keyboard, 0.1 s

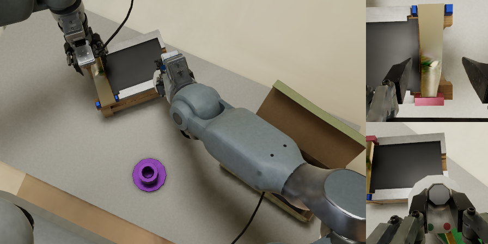R -40 1128 410, -22 81 54, 94 2 35, 24. L -238 1178 439, 10 95 -29, -94 0 -34, 60. Camera 1380, 0 97 24, 100 0 0

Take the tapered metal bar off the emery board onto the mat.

R> d20 f8 s8 x24 L> d2 s1
